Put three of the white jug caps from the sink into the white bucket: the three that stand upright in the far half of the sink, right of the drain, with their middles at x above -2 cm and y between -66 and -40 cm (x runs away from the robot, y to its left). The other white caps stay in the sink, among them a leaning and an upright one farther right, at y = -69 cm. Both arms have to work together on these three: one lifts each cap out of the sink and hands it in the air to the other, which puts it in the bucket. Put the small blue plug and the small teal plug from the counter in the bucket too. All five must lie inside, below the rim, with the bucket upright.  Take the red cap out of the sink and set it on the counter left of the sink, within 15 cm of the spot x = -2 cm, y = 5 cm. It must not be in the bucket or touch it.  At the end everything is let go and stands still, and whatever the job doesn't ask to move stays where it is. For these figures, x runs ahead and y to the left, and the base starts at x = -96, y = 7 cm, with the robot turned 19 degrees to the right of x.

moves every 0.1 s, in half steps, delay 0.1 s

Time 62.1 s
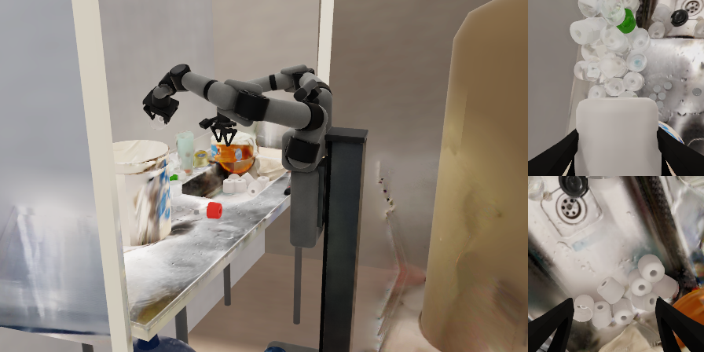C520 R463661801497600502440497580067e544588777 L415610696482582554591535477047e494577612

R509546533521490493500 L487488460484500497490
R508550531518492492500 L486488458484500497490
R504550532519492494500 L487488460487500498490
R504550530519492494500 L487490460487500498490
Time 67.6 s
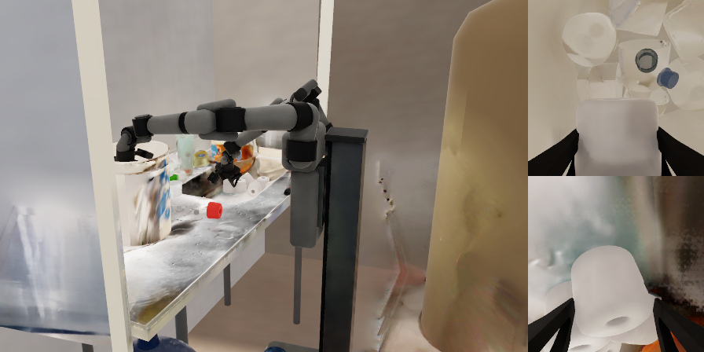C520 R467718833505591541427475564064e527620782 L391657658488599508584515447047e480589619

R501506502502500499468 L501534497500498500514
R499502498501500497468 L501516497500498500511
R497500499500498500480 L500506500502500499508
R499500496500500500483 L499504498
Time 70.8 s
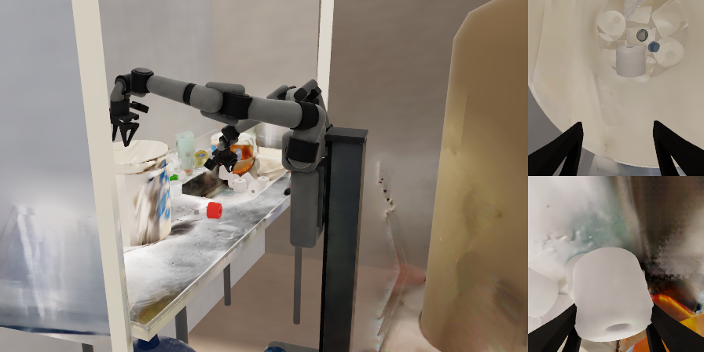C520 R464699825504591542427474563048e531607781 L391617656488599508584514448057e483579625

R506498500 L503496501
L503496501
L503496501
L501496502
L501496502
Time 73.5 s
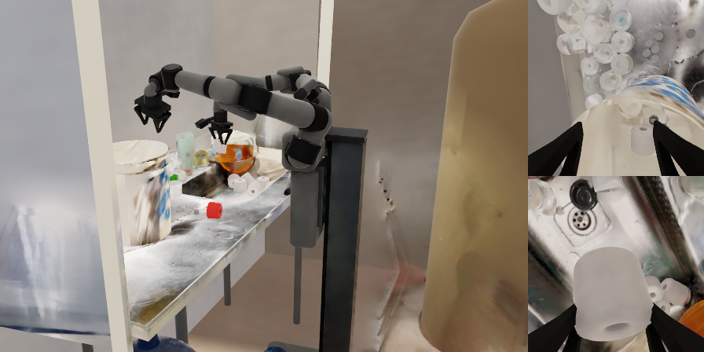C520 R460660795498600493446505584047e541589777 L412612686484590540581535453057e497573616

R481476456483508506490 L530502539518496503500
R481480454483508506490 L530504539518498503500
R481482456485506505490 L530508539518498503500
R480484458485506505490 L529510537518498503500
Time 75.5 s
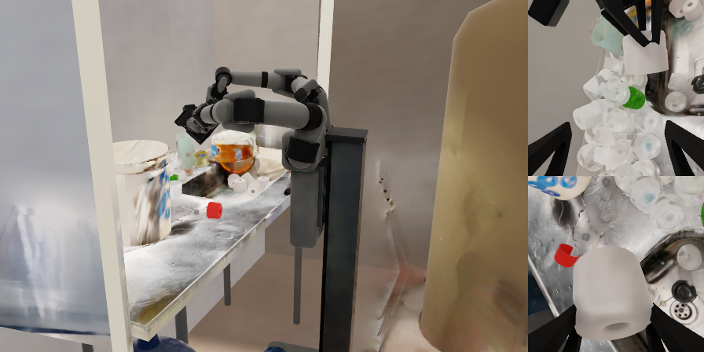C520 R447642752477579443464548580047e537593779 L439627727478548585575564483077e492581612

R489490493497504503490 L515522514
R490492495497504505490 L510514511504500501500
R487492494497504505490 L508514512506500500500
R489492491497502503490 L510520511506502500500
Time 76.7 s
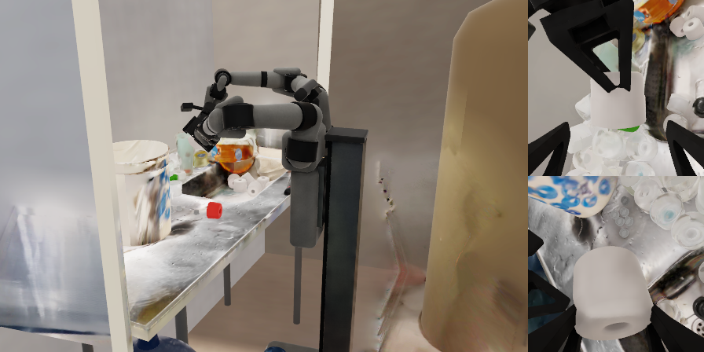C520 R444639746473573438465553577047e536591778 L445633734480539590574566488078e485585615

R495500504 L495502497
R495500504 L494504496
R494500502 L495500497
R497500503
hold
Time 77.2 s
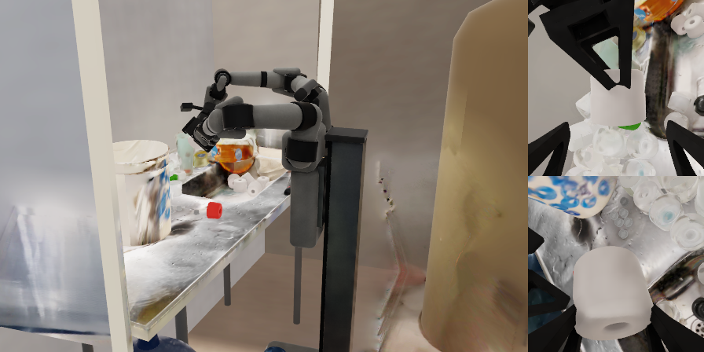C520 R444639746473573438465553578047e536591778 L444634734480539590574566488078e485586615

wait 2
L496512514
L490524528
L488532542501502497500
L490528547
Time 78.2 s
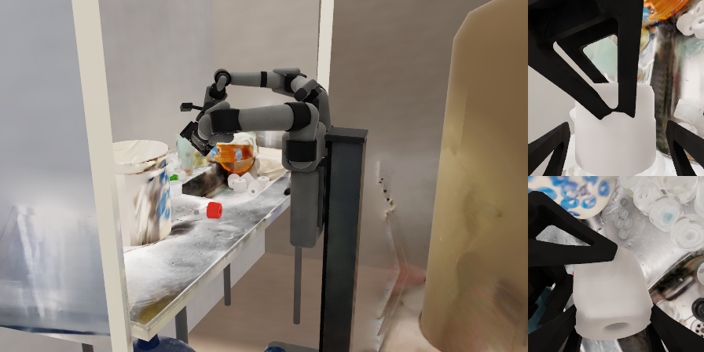C520 R444639746472573438465553578047e536591778 L441641745479539590575566489071e476591624

L501500504500500500467e495508497
L503502501500502500484
L502502499499502498484
L502500499499502498484
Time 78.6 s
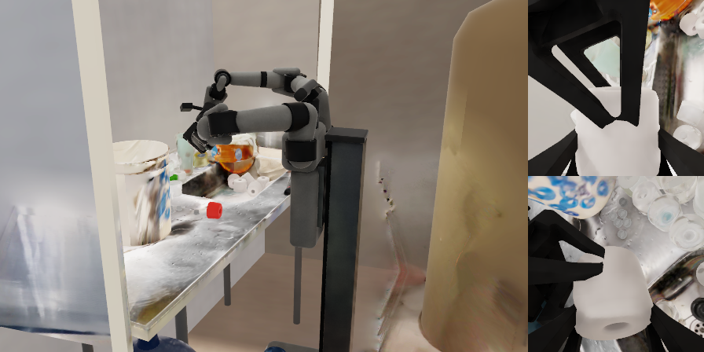C520 R444639746472574438465552578047e536591778 L440641746478538590574566490048e474593625

R499498498497500499524
R499498498497500499524
R501500502500500500518
hold
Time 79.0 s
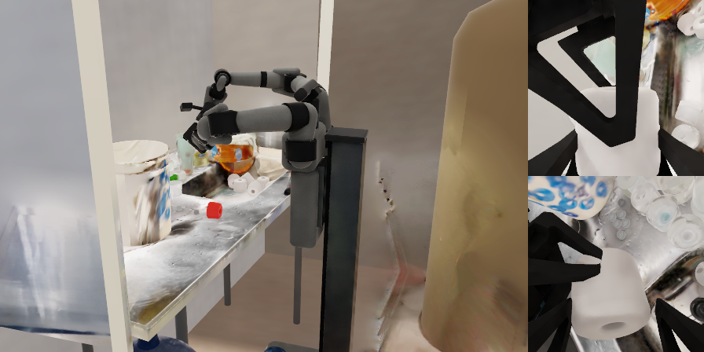C520 R443639747472573438466552578068e536591778 L440641746479539590574566489048e475593625

hold
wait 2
R510478518 L495504491
R518456536 L491508484
R516450543 L489510480
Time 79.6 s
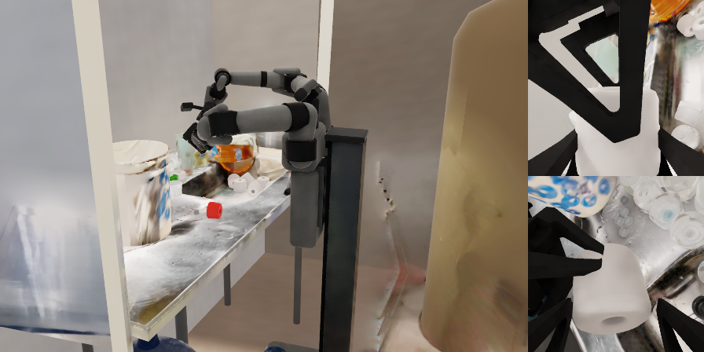C520 R445638747474573437465553577069e536591778 L440641745480538590574566489048e475593624

R518462549504498501500 L485510473496498501490
R525478551510492499500 L481506466496498499490
R528500554514486498500 L478488459491496499490
R527514550516484499500 L475476456486496496490
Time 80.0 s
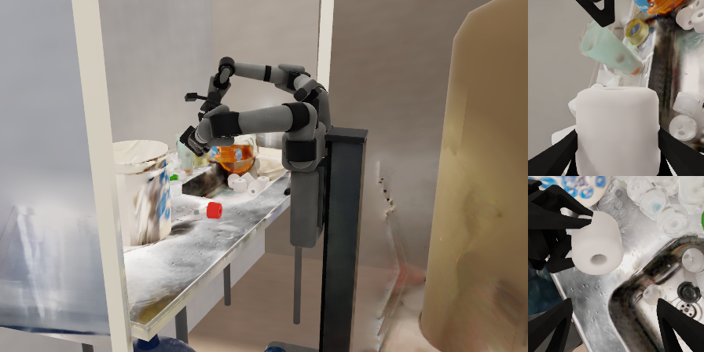C520 R449632758476576440462550578069e539589778 L437643740480540589575565488048e477592621

R526524540518480498500e515488493 L471456451484494495490
R526528540520480498500e515488493 L471448449482492495490
R514510525513488500500 L479460467487494500490
R514508529513488500500 L481462468487496500490
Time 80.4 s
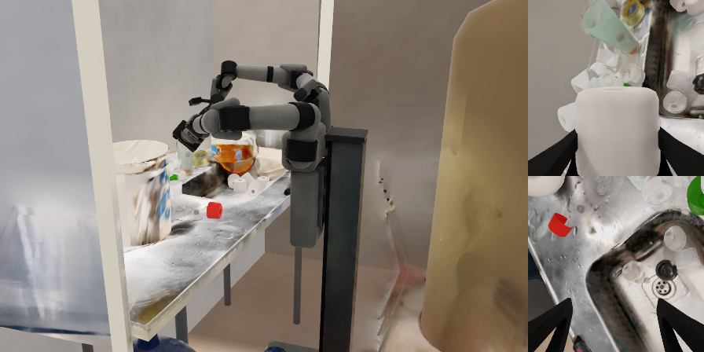C520 R454638767485583447454541578069e542588778 L433636730479551584578560483048e483586616

R519518534516480499500 L480460458484494495490
R517516526512486498500 L476462466489492497490
R519516525512488498500 L474454466489492499490
R521522533516482499500 L480460458481494494490e520484489
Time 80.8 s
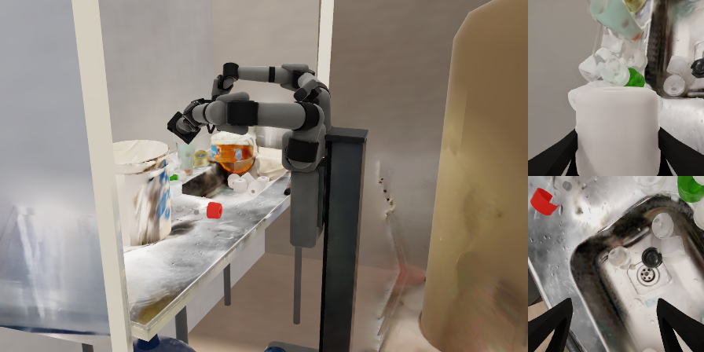C520 R456640772489588454446534577069e544588778 L430630724478559578580556480048e488582613

R517518526512488498500 L481464468487496498490e513490489
R517514526512488498500 L476456464489494499490
R522522535516480497500 L478466452481494494490
R517516526511486496500 L478466465489494497490
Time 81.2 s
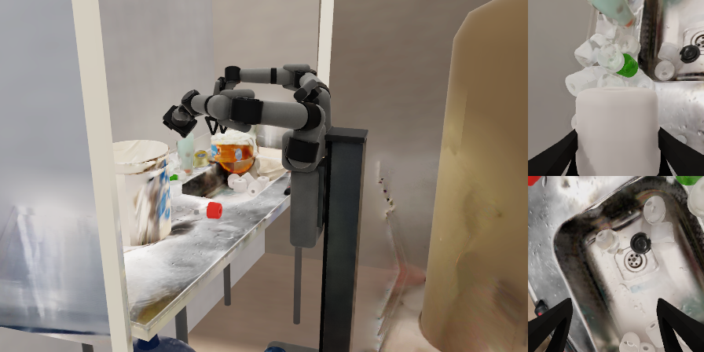C520 R460644779495592462438527574069e546588778 L427625716480568570583549475048e491580612

R518516528512488498500 L480454471490494501490
R521524537516482499500 L482464459484494495490
R530530545520480496500 L472460452482492497490
R530530545520480496500 L476458458485496499490
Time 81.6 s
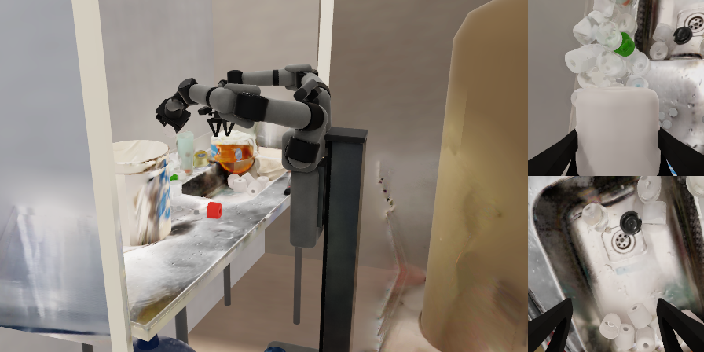C520 R463648786500596472430520569069e548588778 L423618708480575563586544474048e494577612

R526530542520478496500 L481470462484496497490
R527530544520478498500e513494494 L480476464487494498490
R527532544520478498500e515494493 L483476468487496498490
R521524550521480499500 L483478468487496498490
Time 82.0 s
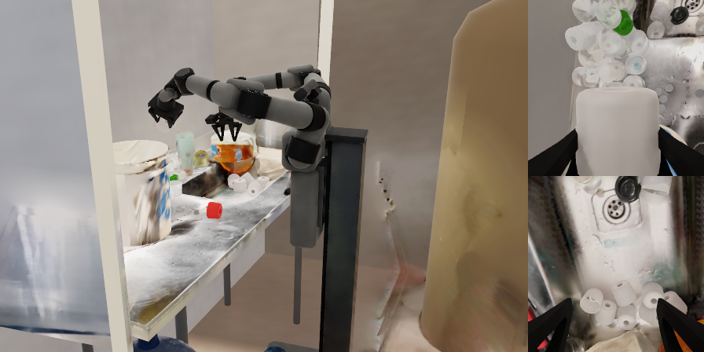C520 R470657793508599485420515558069e551588778 L419613700481582554588539472048e496576613

R515518552521482501500 L481480466489496497490
R520530548519482500500 L482482466489496497490
R523540545518482496500 L482484464489496499490
R521542544516484497500 L482484466489496499490
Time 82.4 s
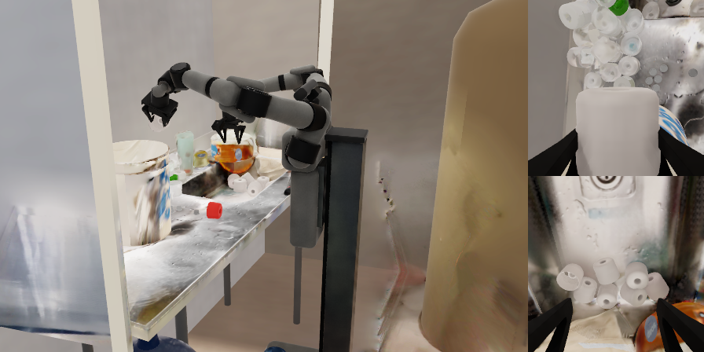C520 R473661803508600500413507548069e553589778 L415611692482587547590534472048e496575614

R515542539516484499500 L482486466489496497490
R515544539516486499500 L482486466489498497490
R514546535514486498500 L483490468489498499490e492504501
R511548532512486498500 L483492468489498499490e492504501
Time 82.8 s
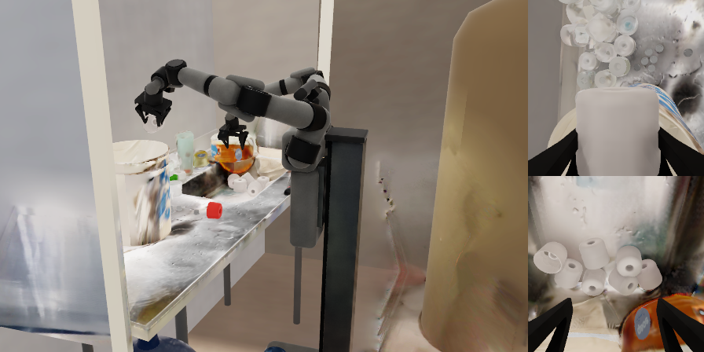C520 R475670810509599513408503538069e554591779 L412609684483591539591529471048e495574614

R507550535512488498500 L482498464489496497490
R506552532512488498500 L479506456488494496490
R505554528510490499495 L481506460488496496490
R501554523508488498495 L482506466488498496490
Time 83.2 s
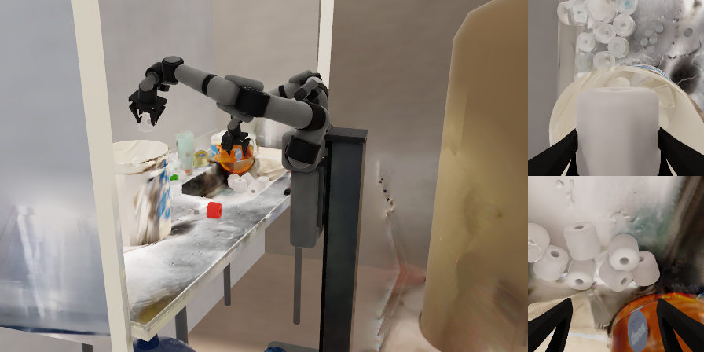C520 R477680817508597522405501531068e552594780 L408607676484593532592526472048e495575615

R501554527510488497500 L482506466491498497490
R502554527510490499500 L482504464491498497490
R503556522508490499500 L481504462489498497490
R503556522508490498500 L482504464489498497490
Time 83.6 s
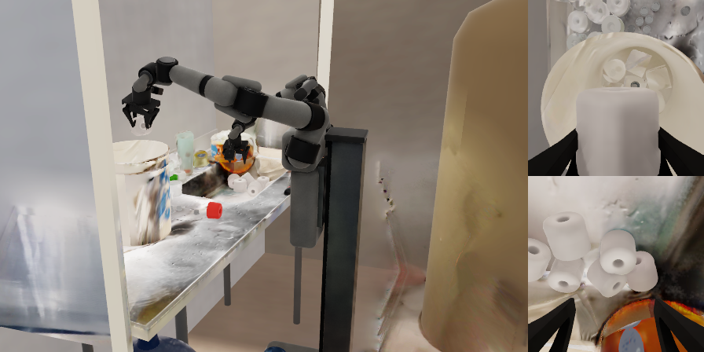C520 R477690822507596528403500524064e549598782 L405608668486596525593521471048e493575616

R502534514504494499500 L490502482493498498490
R501530510 L491500486495498497490
R500530513502498499500 L491498484493500498490
R502534514 L487498481494500500490
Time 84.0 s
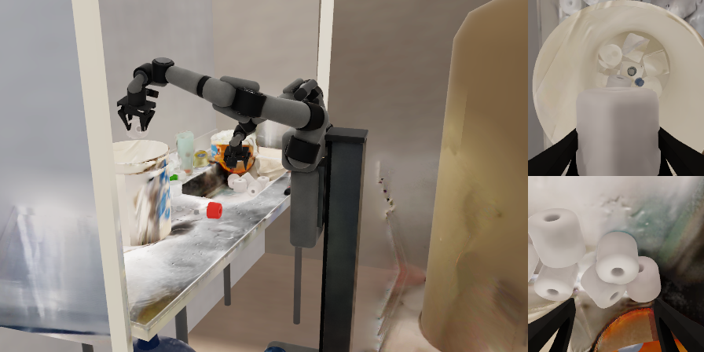C520 R478698826507595531402500521064e546601783 L403609662488597519594518472048e492575616

R500522506 L491500490
R496514508 L494500494497500499490e501490516
R494512508 L493498492e502490518
R496514508 L496496495496498499490
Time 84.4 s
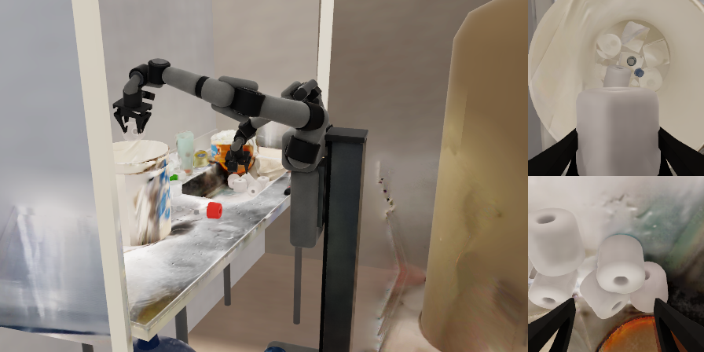C520 R479703827508595531402502521064e544604783 L401611658489598516595515472048e491575618

R499516504 L496488501
R498512507 L497492499
R496512508 L495498491498500501490
R496510506 L495498491496500499490
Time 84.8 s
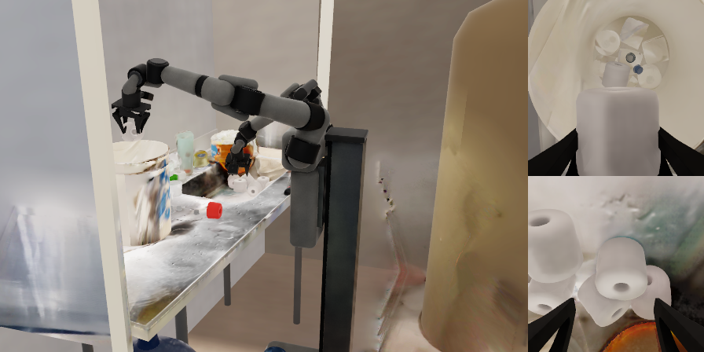C520 R479706828508595531402502521064e543606784 L400610658489598515595515472048e491575619

R497506503 L496496495
R496500501 L499496503
R494496502 L498496507
R494496502 L499496504
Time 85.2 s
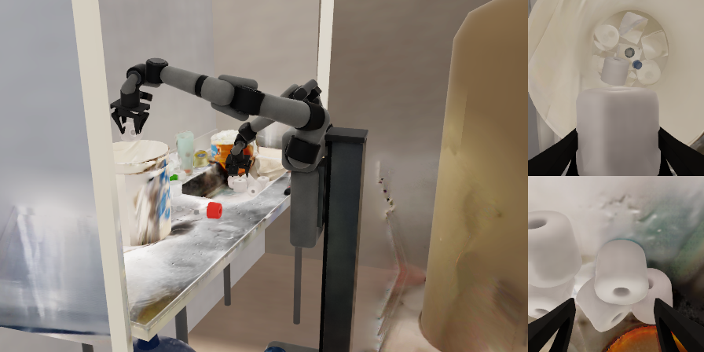C520 R479708828509595531402502521064e542607784 L400610656489599514595514472048e491575619

R494496502 L499496504
R494496502
R496498501
R499498503
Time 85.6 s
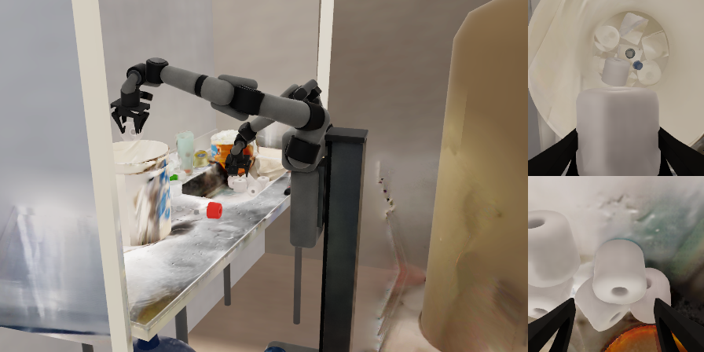C520 R479707828508595531402501521064e542607784 L400610657489599514595514472048e491575620

R499498503
hold
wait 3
R501502502503498501500 L504516511508492493490
R499506504 L506534523517484486490
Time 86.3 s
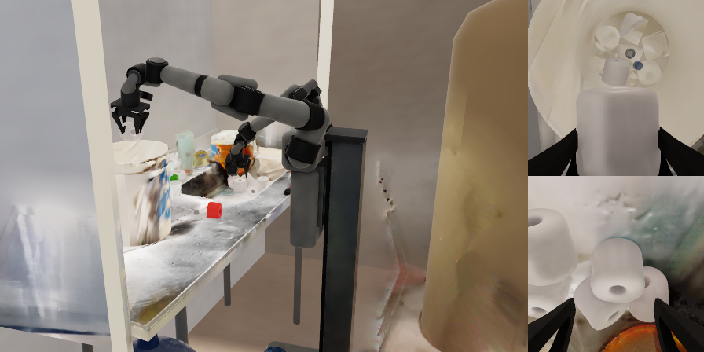C520 R478707829507594532402501520064e542607784 L400610657490598514595514473048e491575620

R502510506 L508548531523480480490
R503514510 L509556535523482480490
R501514510 L509556535523480480490
R499512509502500499500 L509554533523480480490
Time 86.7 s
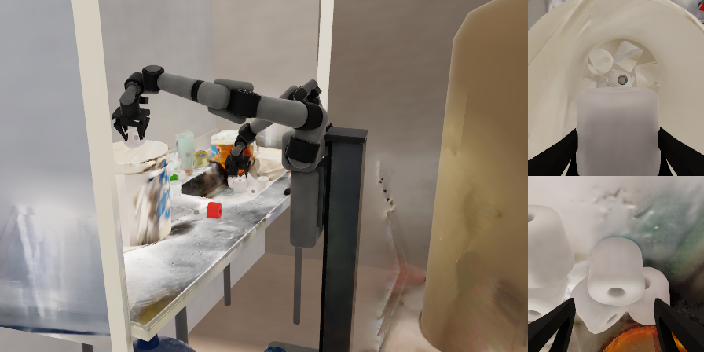C520 R478709831507594533402500520064e541608784 L402618663499596528599505486048e488577620

R499514504 L506558523518484484490
R499514504 L506562517513488487490
R502512506 L504564507508490491490
R502512506 L502566499506492492490
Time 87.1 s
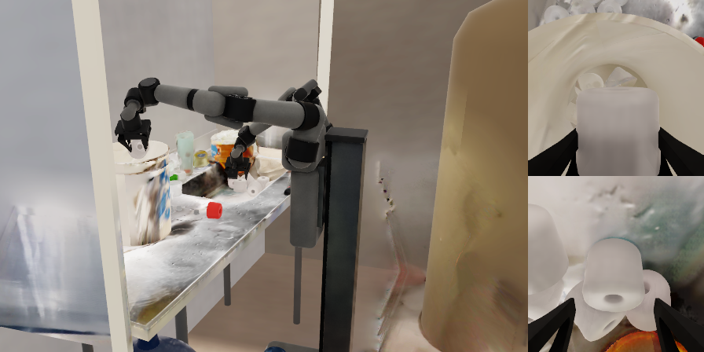C520 R478712832507594534402500520064e540610784 L403628669505592539600497495048e486580619

R501512504 L503566497503494495490
R501512504 L503566495
R501512504 L503564497
R501512504 L501564497
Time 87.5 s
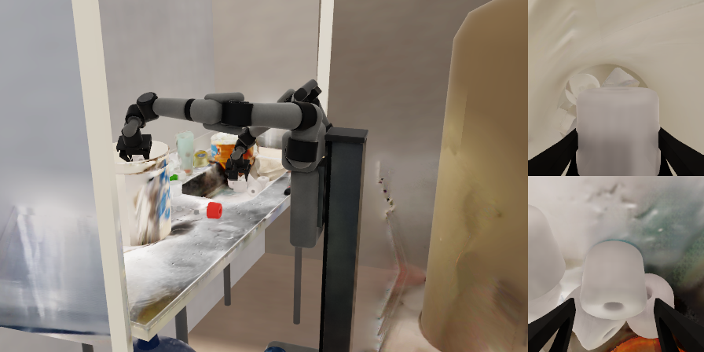C520 R478714833507594534402500520064e539612784 L403640669506592540600495497048e484584617

R501512504 L501566497
R501512502 L503566497
R501512504 L503562497
R501512504 L503560497
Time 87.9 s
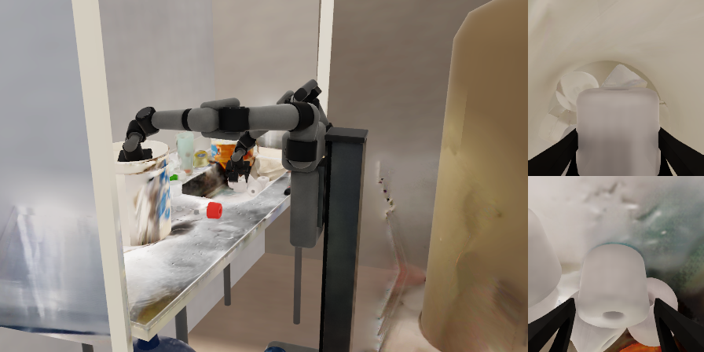C520 R479716834507594534402500520064e538613785 L402652669506592540600495498048e482588616

R501512504 L504554499
R501512504 L504552499
R501508502500498500467 L504532499501500497514
R500502500500498500467 L504514499502500499510
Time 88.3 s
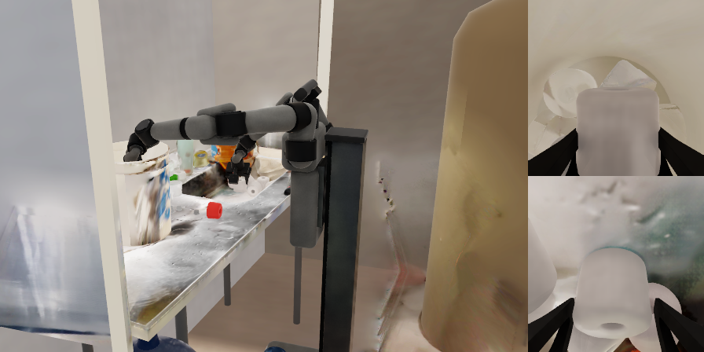C520 R479719834507594534402500520058e537615785 L402661669506591540600495498049e480591615

R500500500500500500481 L502504499502500499507
R500500500500500500487
R500498500500500500487
R500498500500500500488 L504504501
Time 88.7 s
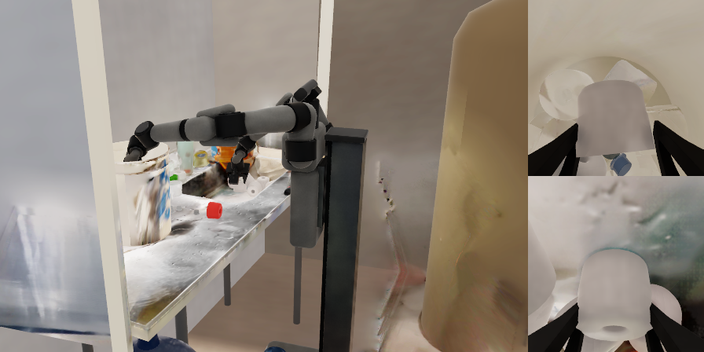C520 R479719834507594534402500519045e537615785 L403662669506591540600495497057e480591615

R501486496 L502472499
R499472490 L501442497
R497470490 L501444497
R500468494 L497434499
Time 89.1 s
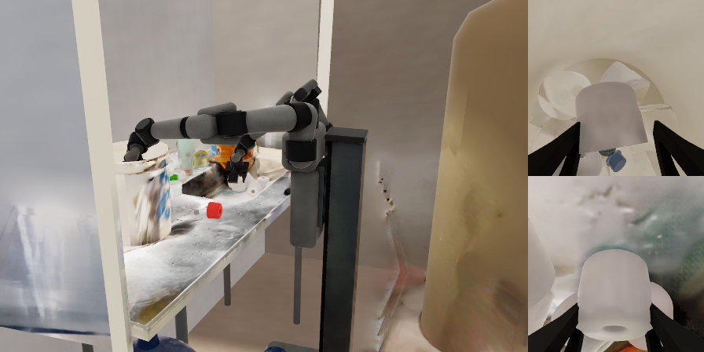C520 R477716833505594534402499518045e538613785 L403658669507591541600494496057e481590615

R506470492 L499430496
R503470489 L497428497
R501466489 L496422501
R504466488 L500424500
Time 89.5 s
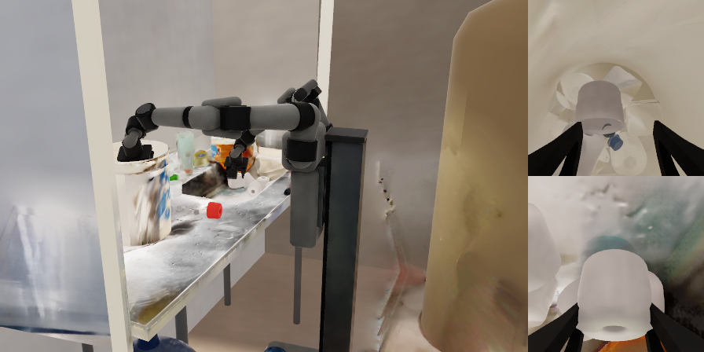C520 R477711832505594534402499518045e540610784 L403645669507591542600493497057e483586616

R505468490 L500430500e507486502
R503468491 L498426501e505486503
R503468489 L501434497
R503472489 L501444496
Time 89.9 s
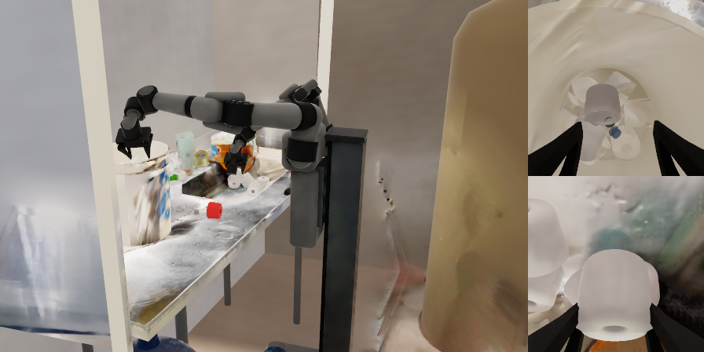C520 R476705830505594534402499518045e542606784 L403632669507591542600494497057e484583617

R504480492 L498454501
R504484494 L501460504
R506486494 L503468501
R504484492 L500466500
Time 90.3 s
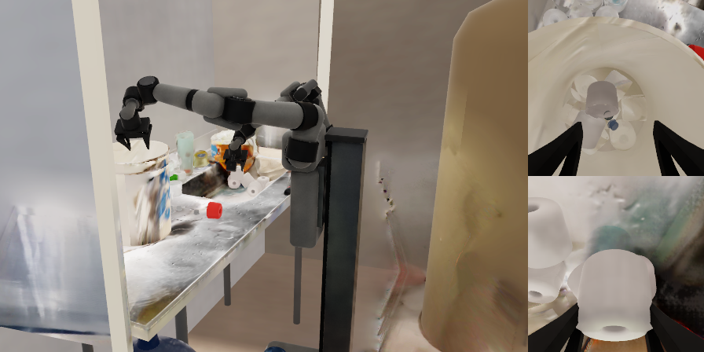C520 R476701829505594534402499518045e543604783 L403624668507591541600494497057e485581618

R504486492 L500468500
R506490494 L500474500
R507492496 L500478500
R507492496 L500478500
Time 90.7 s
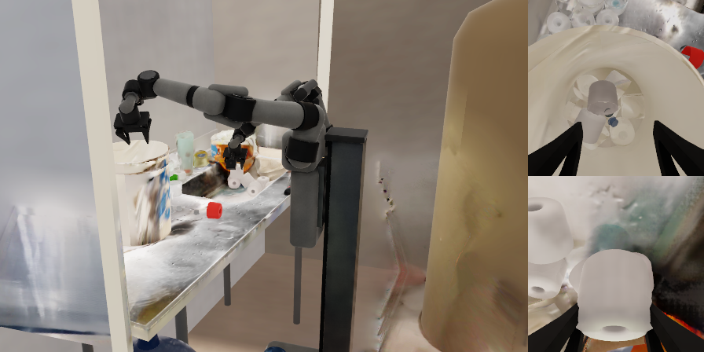C520 R476699828505594535402499518045e544603783 L403620668507591541600494497057e486580619

R504490494 L501478502
R504492494 L501478502
R505494496 L501484502e504488513
R507498496 L500490500e506490511
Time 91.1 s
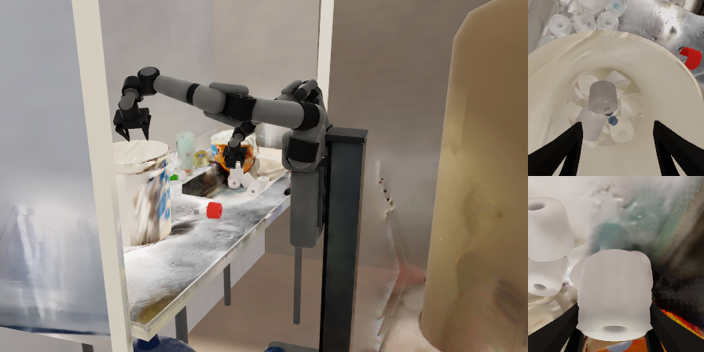C520 R476698828505594535402499518045e545602783 L403617668507591541600494497057e486579620

R507498496 L501492502
R504498499 L502494506
L501494504
L501494504
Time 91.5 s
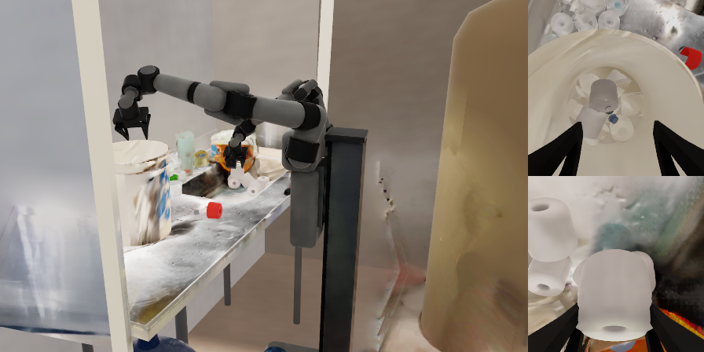C520 R476698827506594534402499518045e545602783 L403616668506591541600494498057e486578621

L503496501
hold
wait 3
R498472486492508501490 L508498510503502503500
R497446472485514501490 L514498523509504508500
